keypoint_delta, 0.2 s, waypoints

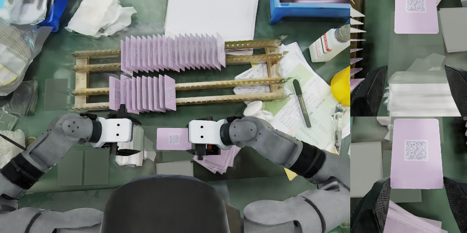R 36 631 68, -70 71 0, 0 0 100, 54. L -91 628 71, 71 70 -3, -3 -1 -100, 62. Camera 696, 0 98 19, 100 0 0

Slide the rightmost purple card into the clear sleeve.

R485501500498500511499500490 L500500500501500511500499489
